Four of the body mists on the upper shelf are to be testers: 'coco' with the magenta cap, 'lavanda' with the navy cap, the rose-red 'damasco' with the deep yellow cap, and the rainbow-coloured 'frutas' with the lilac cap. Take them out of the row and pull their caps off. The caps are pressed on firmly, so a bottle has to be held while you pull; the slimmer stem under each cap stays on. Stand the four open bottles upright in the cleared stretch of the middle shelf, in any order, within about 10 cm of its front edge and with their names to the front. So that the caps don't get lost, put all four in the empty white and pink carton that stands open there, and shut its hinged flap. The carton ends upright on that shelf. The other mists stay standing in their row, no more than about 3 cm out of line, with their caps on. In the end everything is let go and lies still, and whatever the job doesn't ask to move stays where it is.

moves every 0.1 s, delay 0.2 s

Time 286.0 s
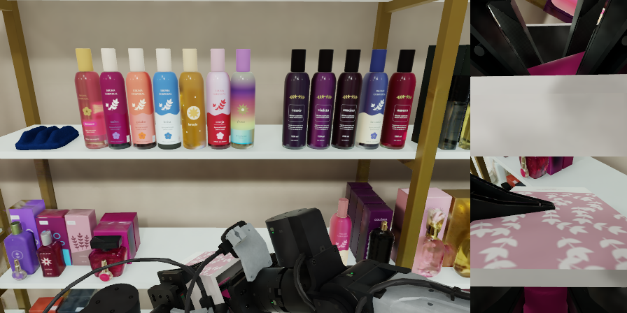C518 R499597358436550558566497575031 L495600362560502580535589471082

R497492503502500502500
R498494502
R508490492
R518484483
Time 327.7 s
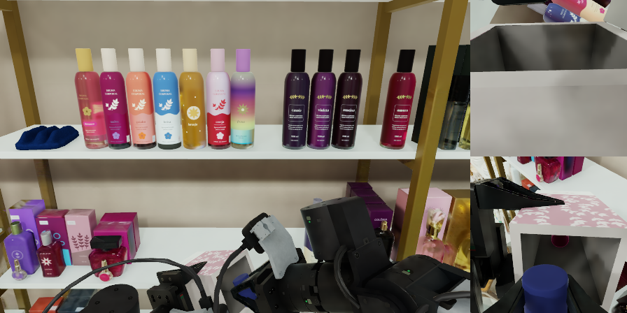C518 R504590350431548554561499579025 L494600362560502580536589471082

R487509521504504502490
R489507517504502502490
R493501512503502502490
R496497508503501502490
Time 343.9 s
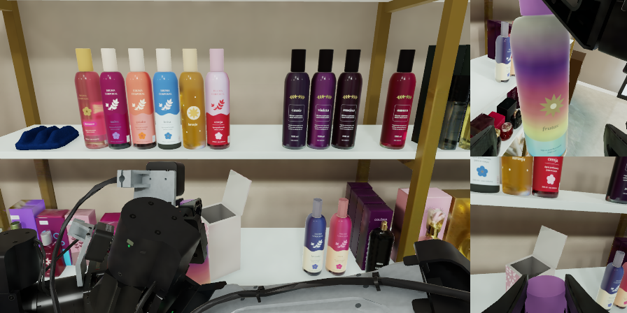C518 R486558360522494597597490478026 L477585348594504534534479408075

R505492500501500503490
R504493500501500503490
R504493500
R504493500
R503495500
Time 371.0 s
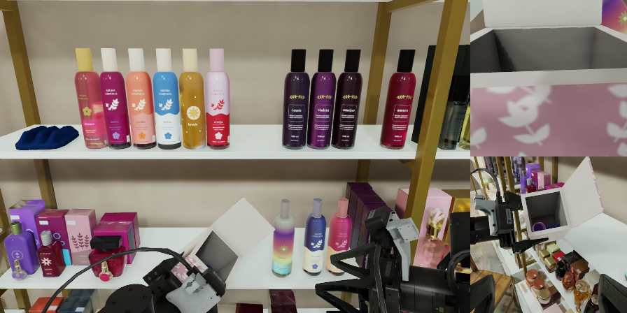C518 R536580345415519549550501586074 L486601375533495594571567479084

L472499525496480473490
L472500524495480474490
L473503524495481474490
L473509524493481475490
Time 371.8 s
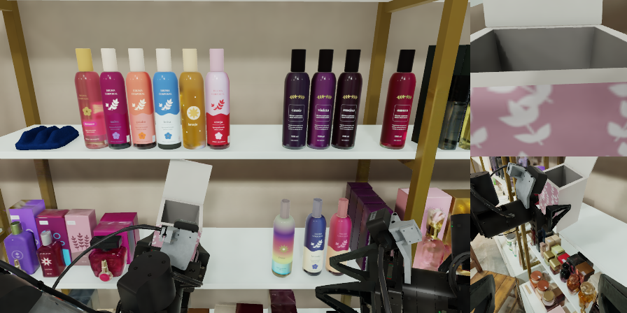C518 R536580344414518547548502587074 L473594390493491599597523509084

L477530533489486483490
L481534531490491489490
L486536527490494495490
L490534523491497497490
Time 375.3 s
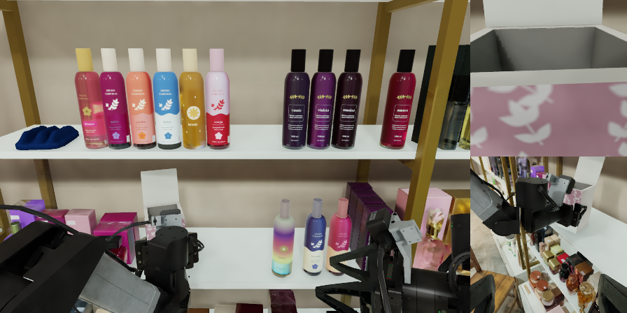C518 R536580344414518548549502587074 L462608412472507596596501528084

L498506495499500501516
L498506495499500501516
L498507495499500501512
L498517495493500503500
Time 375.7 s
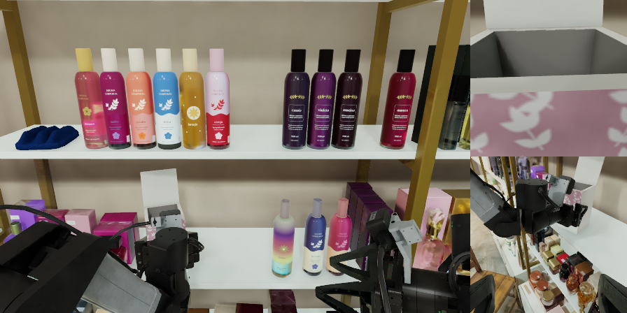C518 R536580344414518548549502587074 L462606413472504596596498528091

L498523495490500505500
L498525495490500505500
L498525495490500505500
L498523495491500504500
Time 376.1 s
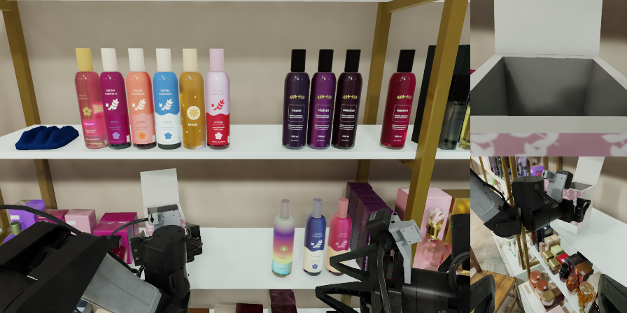C518 R536580344414518548549502587074 L462603413472500596596494528097

L503514483492500504500
L507503470495500502500
L507497474
L509491470
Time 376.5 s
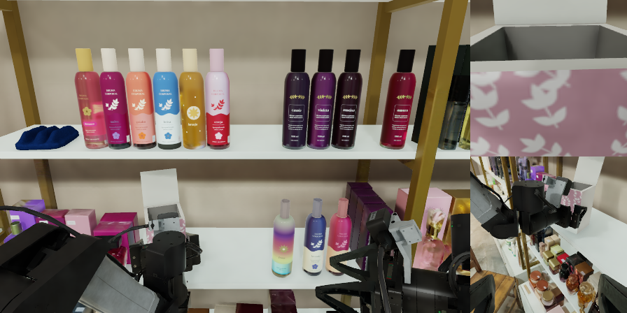C518 R536580344414518548549502587074 L462609410472506596596499528097

L508492468
L508495459
L508494469
L499481470501499500500
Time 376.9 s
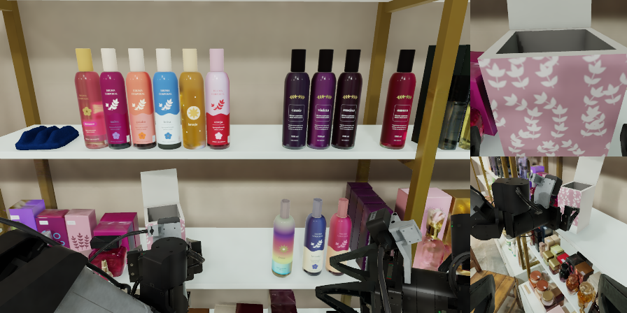C518 R536580344414518548549502587074 L465605399474507596596500526097

L491471468501500500500
L481455474501502501500
L477442486502504501500
L478443498501507502460
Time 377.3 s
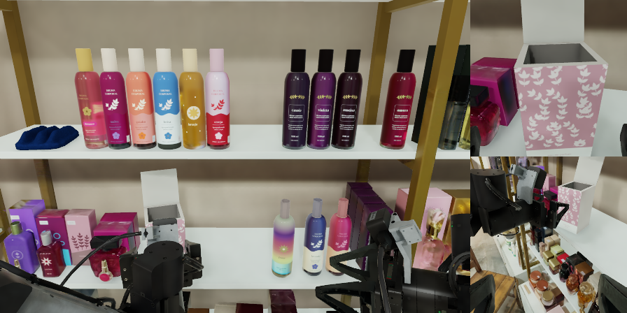C518 R536580344414518548549502587074 L464597389475504597597499525097

L479446505499509504460
L485445507499511505460
L487444506499513505479
L488442506499513505489
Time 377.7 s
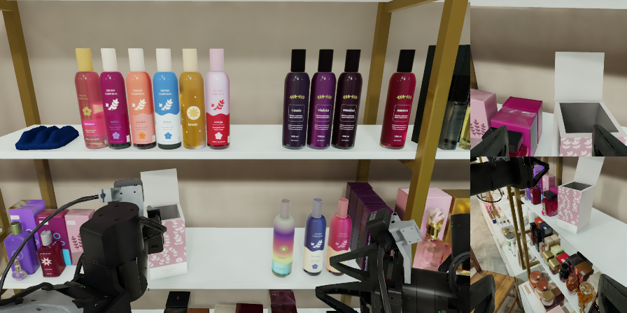C518 R536580344414518548549502587074 L453574385476497597597495524054

L487442505499514505500
L488442505499514504500
L488443505499514504500
L489443505499515503500
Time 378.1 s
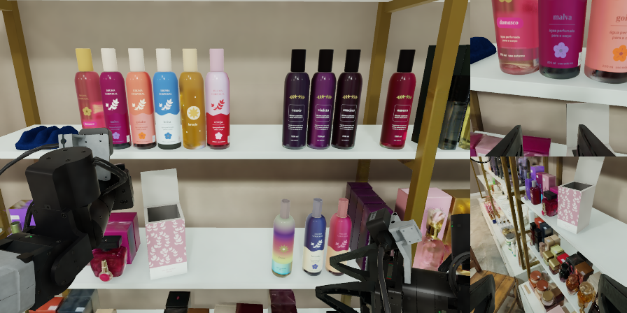C518 R536580344414518548549502587074 L444552386482492598598496517039

L489443506499515503500
L490447511498515503500
L491451515497515502500
L494457521496514501500
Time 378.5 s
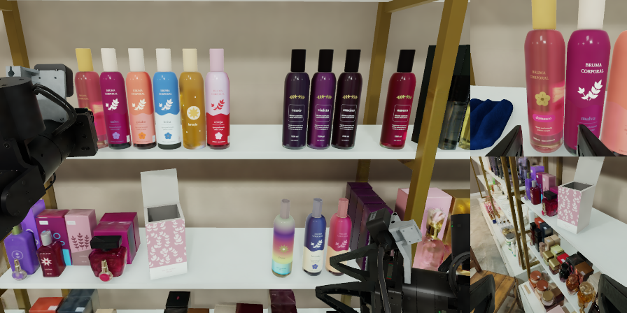C518 R536580344414518548549502587074 L435527385490486598599498510039

L496462524496513500500
L502475528495511500500
L504486530494508499500
L505501524494506499500
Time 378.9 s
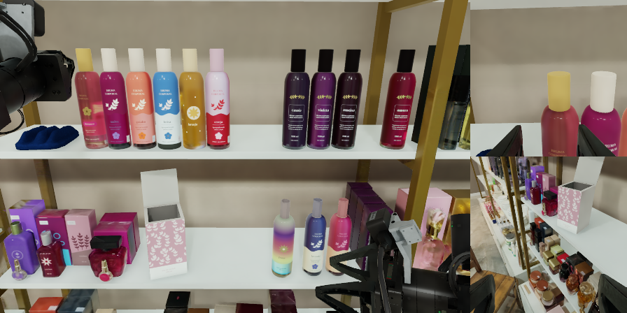C518 R536580344414518548549502587074 L430507388499482598600500501039

L504508517494504498500
L503511510495503498500
L502506508497503498500
L502503508
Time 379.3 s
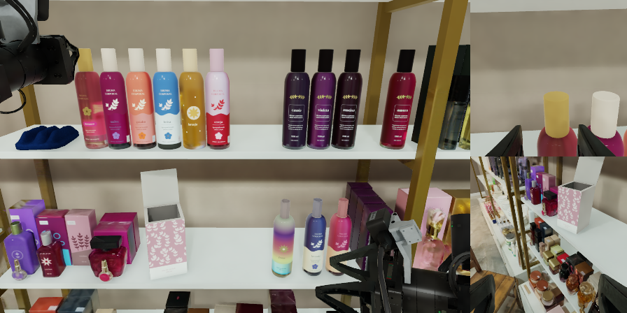C518 R536580344414518548549502587074 L430505393503486599600500497039

L502502508
L501502507
L500503505
L500500503
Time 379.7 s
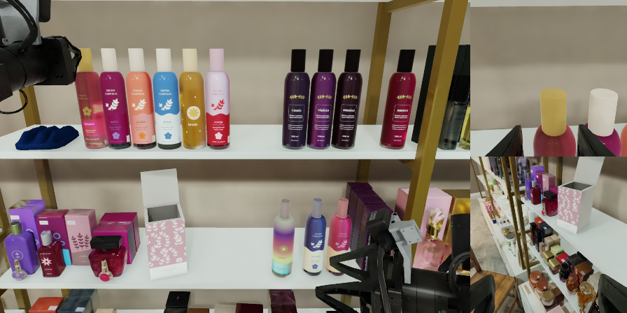C518 R536580344414518548549502587074 L431505394505488599600499495039

L500498500
L500497499
hold
hold
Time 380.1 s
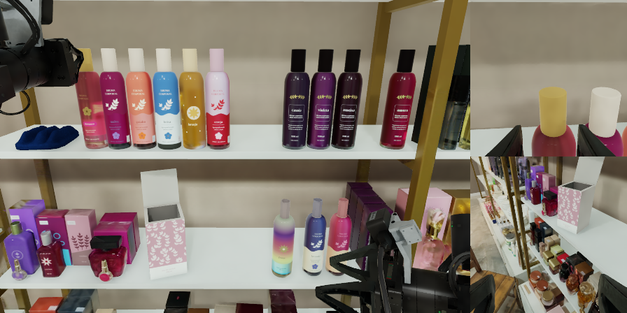C518 R536580344414518548549502587074 L431506395505488599600499494039

hold
R492503505500497504500 L504502512501502501500
R485507510501493507500 L509506524501504501500
R477509516501489512500 L510506532501504500500
R472504521504486514500 L508507535
R475498521505487514500 L508501527501501500500
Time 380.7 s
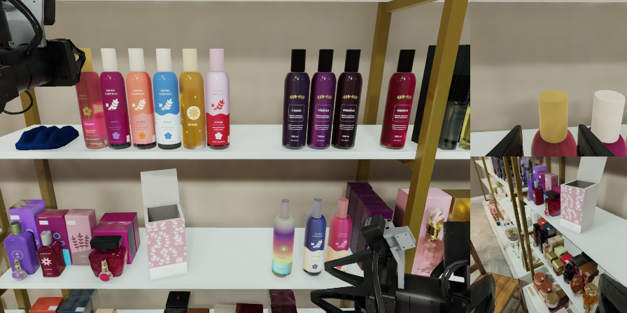C518 R534583345412515545546505589074 L431507399506488599600499494039

R479491517508489512500 L506495518
R487483509510493508500 L505492508503499501500
R492478502511496504500 L503494502
R496481498509497502500 L502498501501499500461
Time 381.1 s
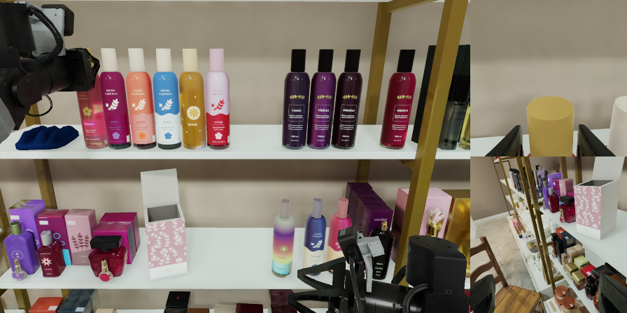C518 R527590352406505534535516592074 L432509408509489599600498491039

R497489498505498501500 L501500502501499500461
R497493498503498501500 L502501502501499500476
R497495499 L501500502501499500476
R497497499 L501501502501499500476
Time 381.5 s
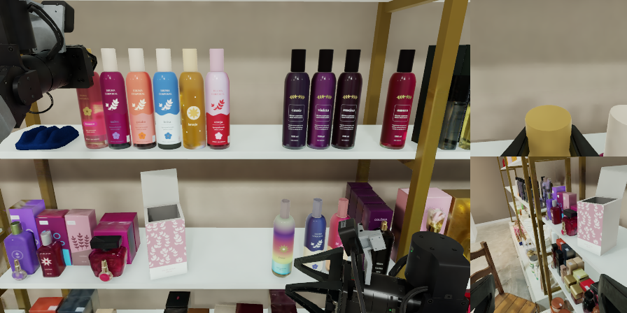C518 R526586352406500533533510594074 L433508408509488599600498491025

L501501502
L501501502
L500496500
L499491498
